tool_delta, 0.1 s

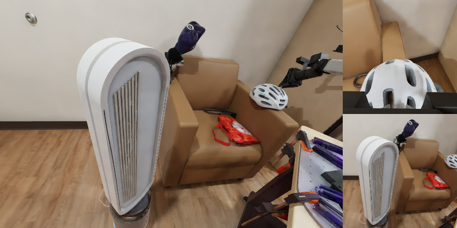R 781 271 842, -10 61 79, 98 18 0, 26. Camera 411, 9 58 81, 99 -15 0

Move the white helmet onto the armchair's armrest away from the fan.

R513503453499499501501
